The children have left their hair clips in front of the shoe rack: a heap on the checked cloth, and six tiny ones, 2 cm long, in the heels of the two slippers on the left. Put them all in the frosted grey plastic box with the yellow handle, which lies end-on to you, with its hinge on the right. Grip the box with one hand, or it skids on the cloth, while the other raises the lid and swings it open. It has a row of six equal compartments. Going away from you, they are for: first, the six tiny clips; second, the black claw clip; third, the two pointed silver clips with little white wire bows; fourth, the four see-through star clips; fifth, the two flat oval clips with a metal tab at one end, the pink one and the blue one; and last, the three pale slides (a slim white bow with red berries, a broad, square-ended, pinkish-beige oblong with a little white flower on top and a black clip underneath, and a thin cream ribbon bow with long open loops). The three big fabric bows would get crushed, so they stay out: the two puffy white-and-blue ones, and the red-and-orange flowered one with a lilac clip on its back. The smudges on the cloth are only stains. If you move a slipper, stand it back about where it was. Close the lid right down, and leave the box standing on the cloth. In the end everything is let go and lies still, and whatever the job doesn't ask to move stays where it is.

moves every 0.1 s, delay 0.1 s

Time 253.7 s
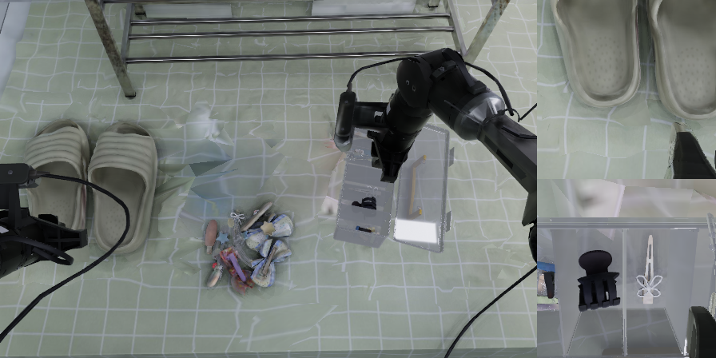C563 R545671347496600506518495598008 L428650309499586551600499503020

R510484503504502500500
R507484503504501500500
R504483503504501501500
R502482504505500501500
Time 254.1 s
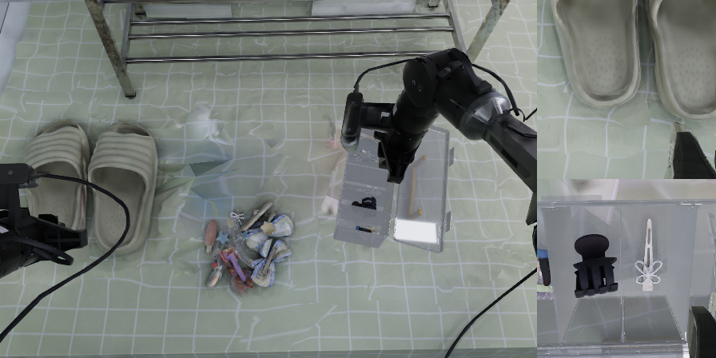C563 R548671346497600505520495598008 L428650309499586551600499503020

R502482504504500501500
R501482504504500501500
R501482504505500501500
R500484504504500501500
R500488504503500501500
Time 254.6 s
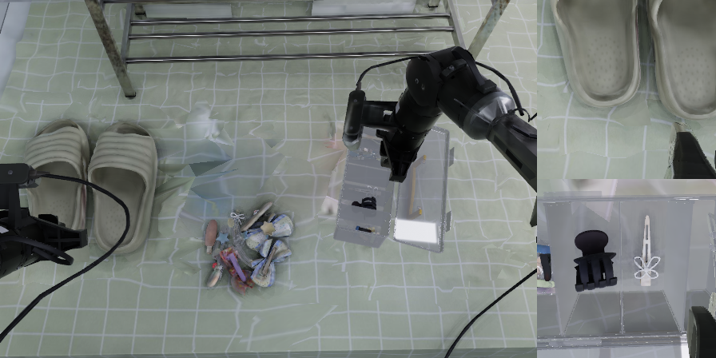C563 R549669346497600507520494598008 L428650309499586551600499503020

R500494503
hold
hold
hold
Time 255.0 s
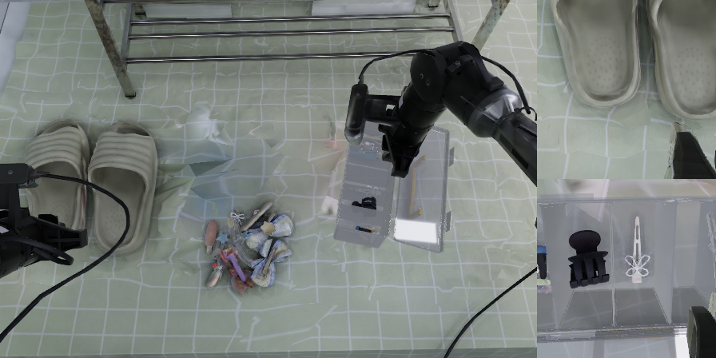C563 R549667347497600509520492598008 L428650309499586551600499503020

R499508501499500500500
R499516502497500499500
R500522502495500498500
R500527502494500498500
R500528502494500498500
R500527502494500498500
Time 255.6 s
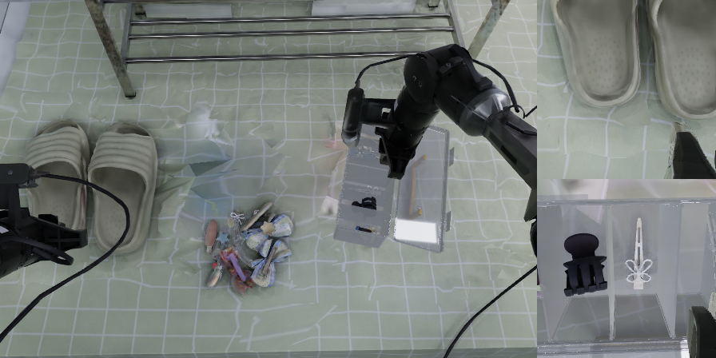C563 R549672348498600505520495598008 L428650309499586551600499503020

R500521501495500498500
R500516500497500499500
R500511499
R500508499
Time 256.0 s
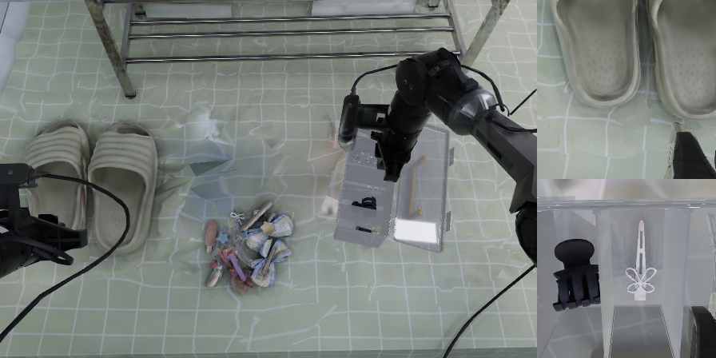C563 R549676349499600502520499598008 L428650309499586551600499503020

R500508499498500500514
R500508499498500500506
R500508499
R500507499
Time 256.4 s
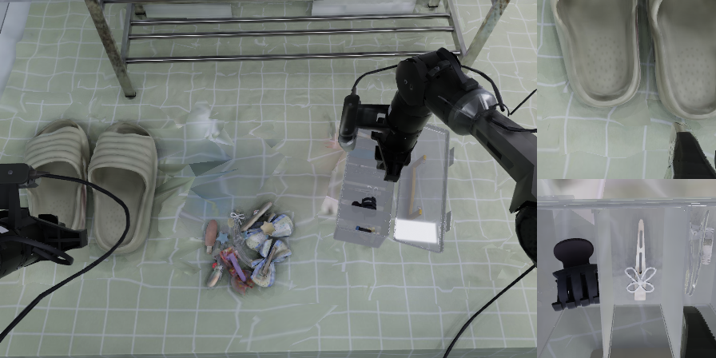C563 R549677349500600501521499598016 L428650309499586551600499503020

R500506499
R500503500
R499502500
R499487500503500501500
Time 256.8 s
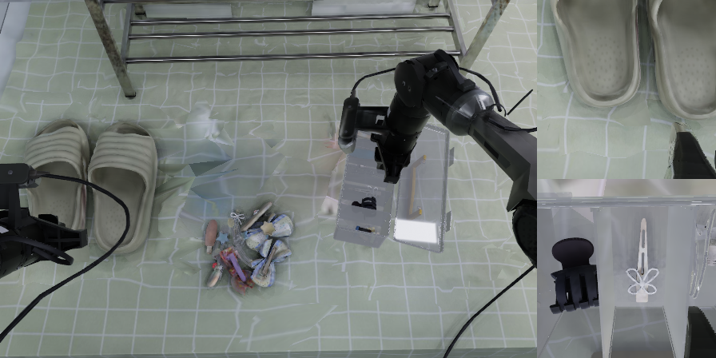C563 R549678348500600500520500598015 L428650309499586551600499503020

R499473500505500502500
R489471498505508502500
R480474496505515503500
R472483494503522503500
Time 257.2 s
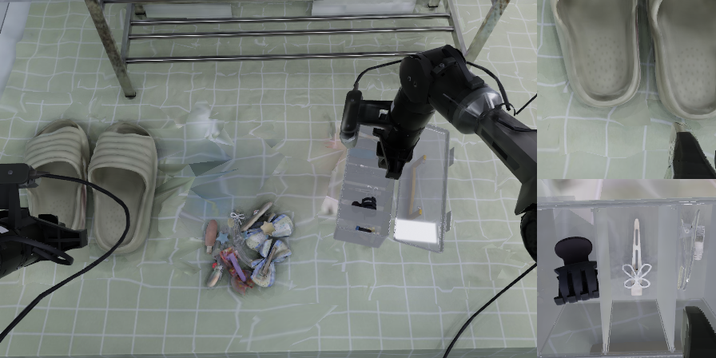C563 R548673349499600504524497597015 L428650309499586551600499503020

R467488493502524503500
R465490493501525503500
R465491493501525503500
R466494492501525503500
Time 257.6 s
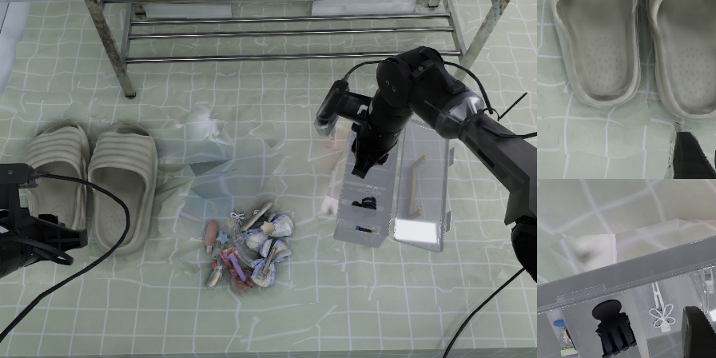C563 R538670347497600506548496588015 L428650309499586551600499503020

R467497490500525503500
R467498489499526504500
R467497489499526504500
R466497488500525504500
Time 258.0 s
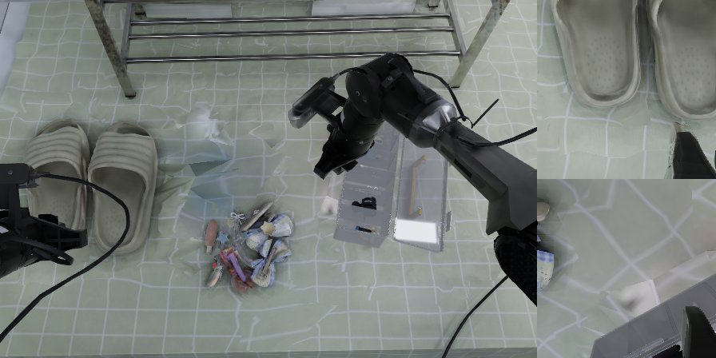C563 R528669344496600506571498571015 L428650309499586551600499503020

R466497488500525504500
R466497487500525504500
R466496487500525505500
R466496486500525505500
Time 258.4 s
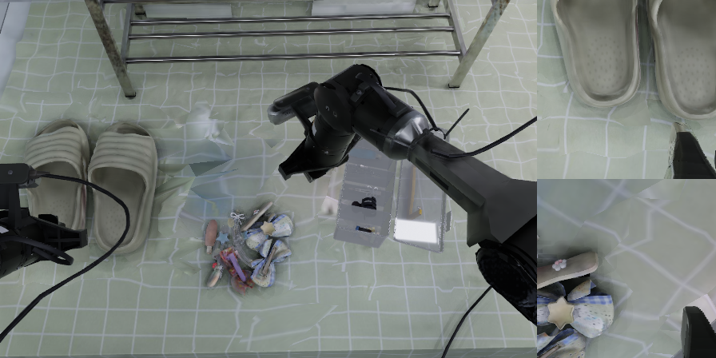C563 R517669339494600506587502549015 L428650309499586551600499503020

R466496486500525506500
R465496485499525506500
R464497484499525506500
R463500483499524506500
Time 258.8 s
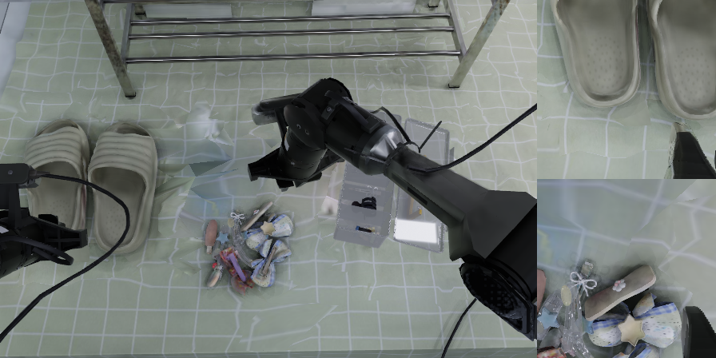C563 R507669334492599507597506523015 L428650309499586551600499503020

R462503481499523505500
R464508484499518504504
R469511487499513503500
R474511490500509502500
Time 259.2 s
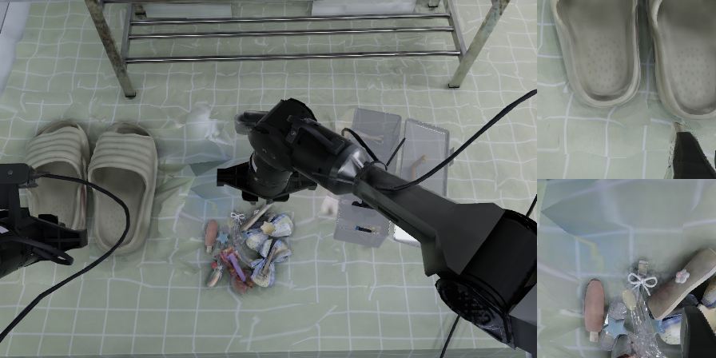C563 R496671328490599506599510499016 L428650309499586551600499503020

R483506494501505501500
R486505496501503501500
R488505497
R488505498
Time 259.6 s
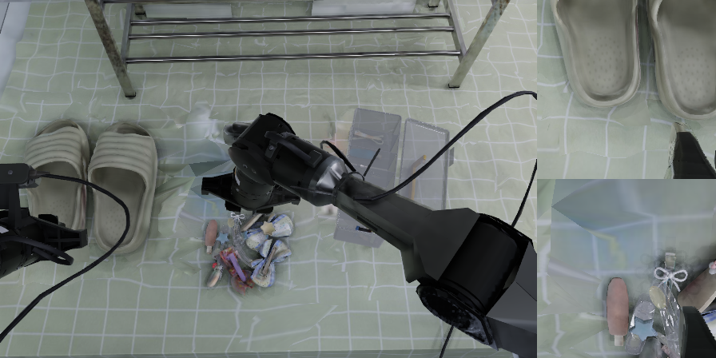C563 R491674326490599506599510493017 L428650309499586551600499503020

R488505497501501500500
R489504497
R490504497
R492504496
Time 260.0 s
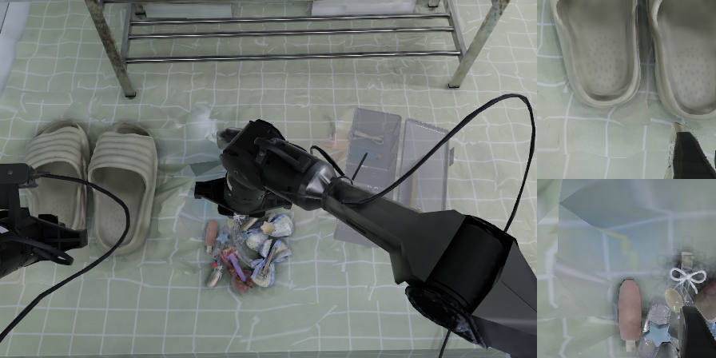C563 R489677325490599506599510493017 L428650309499586551600499503020

R492504497
R493501498
R494499499
R495497500
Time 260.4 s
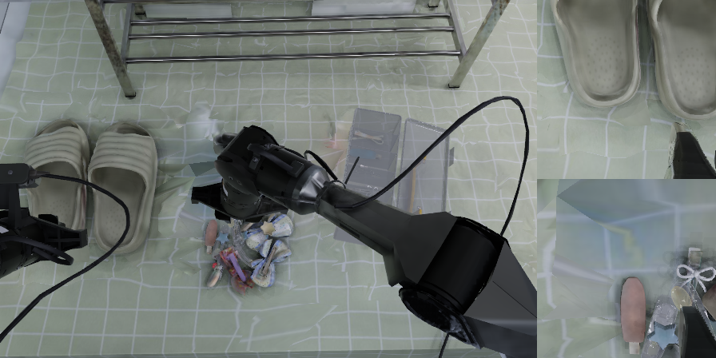C563 R488679324491599505599509492017 L428650309499586551600499503020

R496497500
R496497500
R496497500
R496498500
R497498500
R498498500
